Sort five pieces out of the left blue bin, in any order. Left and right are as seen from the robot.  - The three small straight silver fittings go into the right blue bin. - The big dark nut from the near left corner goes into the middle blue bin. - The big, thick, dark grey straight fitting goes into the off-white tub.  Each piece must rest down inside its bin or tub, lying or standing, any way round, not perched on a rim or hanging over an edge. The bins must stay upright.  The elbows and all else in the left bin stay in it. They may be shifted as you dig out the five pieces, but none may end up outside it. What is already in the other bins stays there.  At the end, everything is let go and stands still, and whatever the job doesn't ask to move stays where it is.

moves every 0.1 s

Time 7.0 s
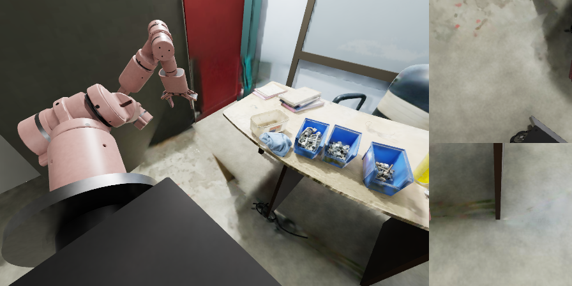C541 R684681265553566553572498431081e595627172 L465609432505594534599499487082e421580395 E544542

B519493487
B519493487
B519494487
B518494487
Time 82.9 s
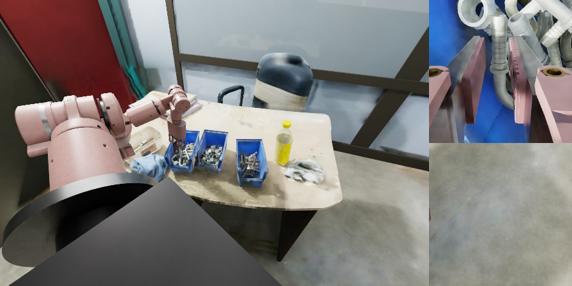C542 R684681260553566553572498430081e595628168 L453665420487599509582516446015e413600377 E544542

L499505501
L499506501
L499505500
L500500500
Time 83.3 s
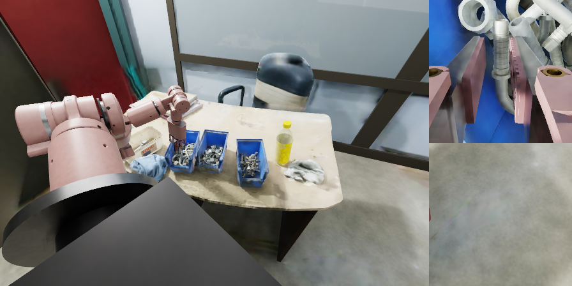C542 R684681260553566553572498430081e595628168 L453666420488599510582516445015e413600377 E544542

L500500500
L500500499
hold
L499499499
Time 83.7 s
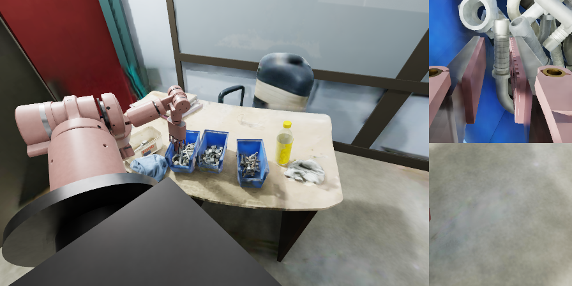C542 R684681260553566553572498430081e595628168 L453666420488599510582516445015e413600377 E544542

L500498499
hold
hold
L500499500
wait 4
L501497498500497499506
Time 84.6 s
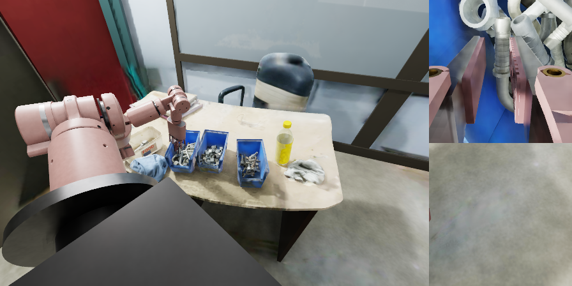C542 R684681260553566553572498430081e595628168 L453665420487599509583516446016e413600377 E544542

L503494497499494498506
L505497495498491496505
L507500494498488495500
L507501493498487496500
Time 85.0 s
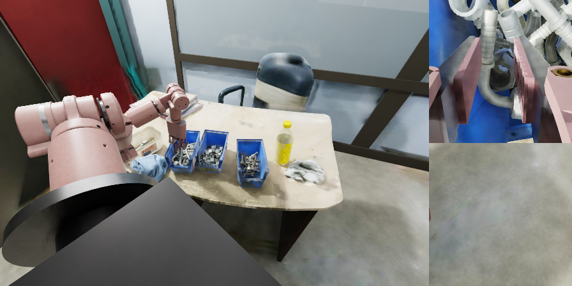C542 R684681260553566553572498430081e595628168 L455665418492600505591510459021e414602376 E544542

L508500493498487496500
L506500495499490496500
L504501496499493497500
L502501497499497499500
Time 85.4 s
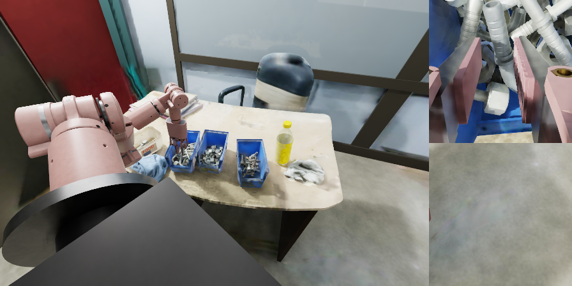C542 R684681260553566553572498430081e595628168 L457665415496600502596504472021e416604374 E544542

hold
hold
hold
L500501500500499499500
L501503499
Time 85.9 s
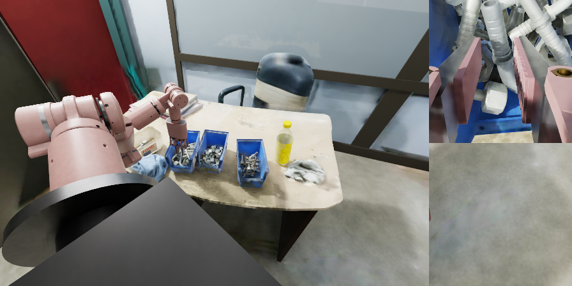C542 R684681260553566553572498430081e595628168 L458665415497600502596504473021e416604374 E544542

L501504498
L501505499
L500505500
L499505500
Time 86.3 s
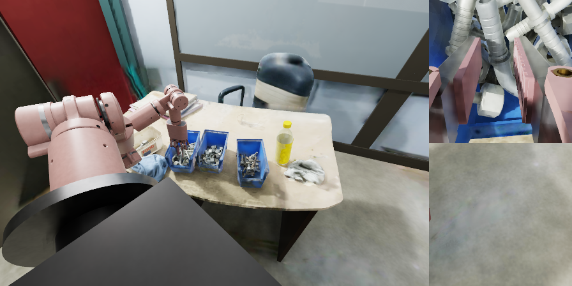C542 R684681260553566553572498430081e595628168 L458667415497600502596503473021e415605373 E544542

L500505500
L500505500
L501503499
L502501499
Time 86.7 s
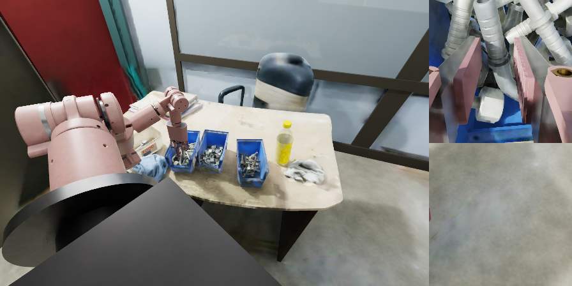C542 R684681260553566553572498430081e595628168 L458669414497600502596503473021e415605373 E544542

L504500499
L504500499
L504500499
L504500499
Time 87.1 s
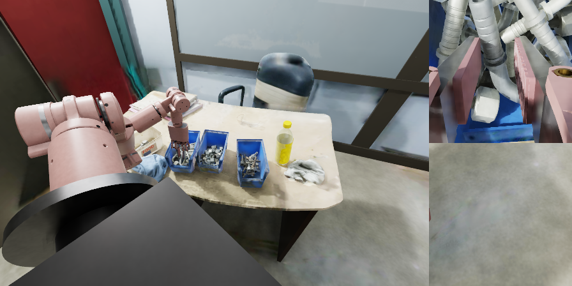C542 R684681260553566553572498430081e595628168 L459669414496600502596504473021e416606373 E544542

L502501500
hold
hold
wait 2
L499491501500500500493
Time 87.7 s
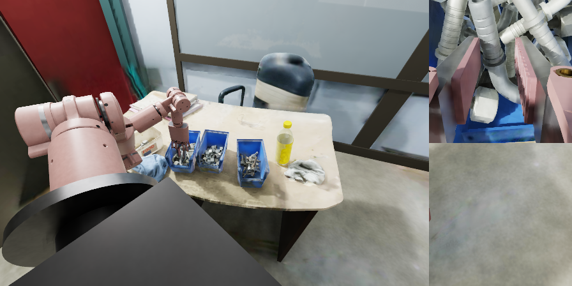C542 R684681260553566553572498430081e595628168 L459668414496600501596504473021e417605373 E544542

L497482502500501500493
L494489505502508503495
L492497509503514506500
L490500509503515507500
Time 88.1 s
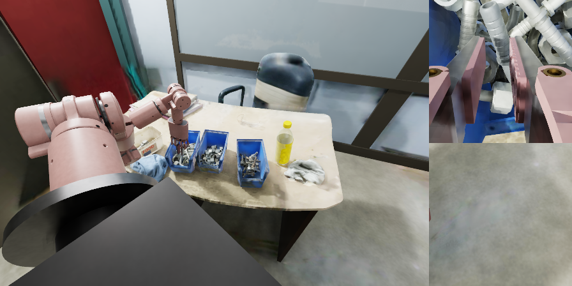C542 R684681260553566553572498430081e595628168 L457665416492600505591510460015e416603376 E544542

L489500509503514506500
L490501507502512505500
L493500506502509504500
L497500503501505502500
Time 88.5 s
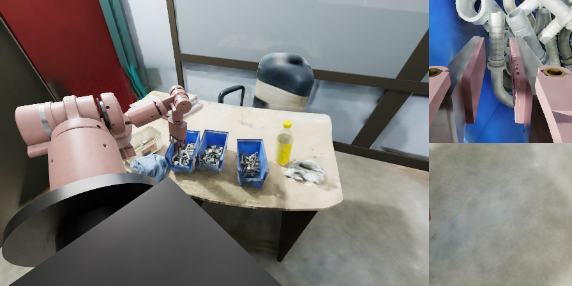C542 R684681260553566553572498430081e595628168 L454665419486599510583517446015e414600378 E544542

hold
hold
hold
L502500498499496498505
L504500495498492496505
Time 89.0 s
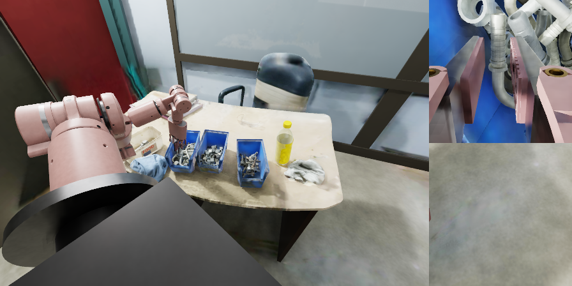C542 R684681260553566553572498430081e595628168 L454664419487599509584516448018e414600377 E544542

L505501494498489496500
L507501493498487495500
L508501493498487494500
L507501493497488495500
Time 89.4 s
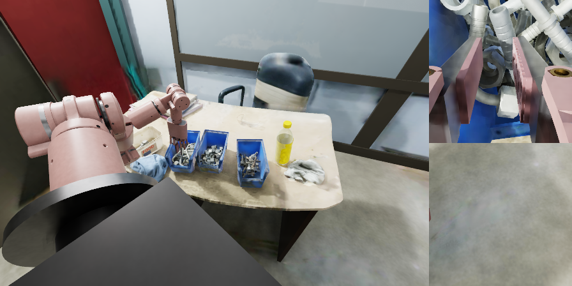C542 R684681260553566553572498430081e595628168 L457665416493600504593508465019e415603375 E544542

L505501494498491496500
L504501496499493497500
L502500498499496498500
hold
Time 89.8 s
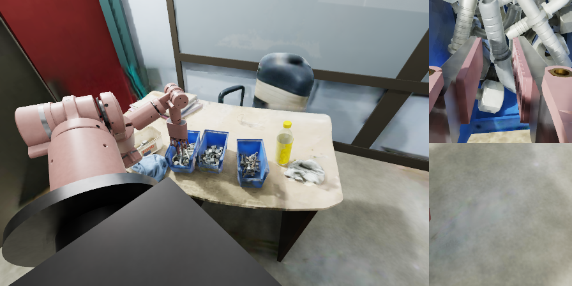C542 R684681260553566553572498430081e595628168 L458665415497600502596503473019e416605374 E544542

hold
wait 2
L500503500
L500505500
L499507500
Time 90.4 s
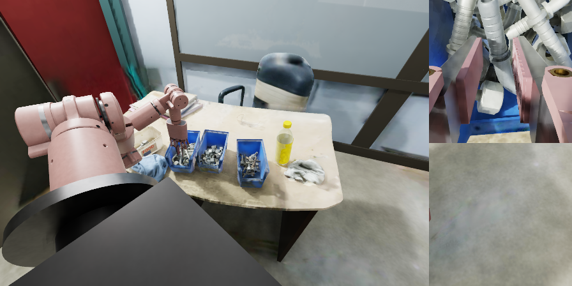C542 R684681260553566553572498430081e595628168 L458666415497600501596503473019e416605373 E544542

L499508499
L500506499
L500505500
L500504500
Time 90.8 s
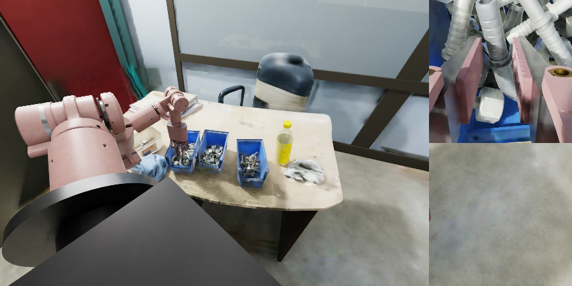C542 R684681260553566553572498430081e595628168 L458669415497600501596503473019e416606373 E544542

L500503500
L501501499
L503500499
L506499499
